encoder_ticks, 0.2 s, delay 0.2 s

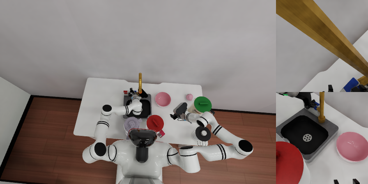R joints 17 38 63 124 -92 44 -2, 310 -238 244, 36 32 -88, 71 -70 3, 30. L joints -73 -106 -30 -69 159 -74 -48, 524 85 166, 72 14 -68, -43 -67 -60, 55. Camera -23 16 1345, 42 2 -91, 5 -100 0
2247,2482,2762,3454,1001,2548,2021,30,1214,844,1706,1261,3855,1210,1501,55

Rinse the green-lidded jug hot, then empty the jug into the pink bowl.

2071,2463,2769,3471,825,2423,2189,30,1387,1053,1682,1020,3890,1338,1417,56
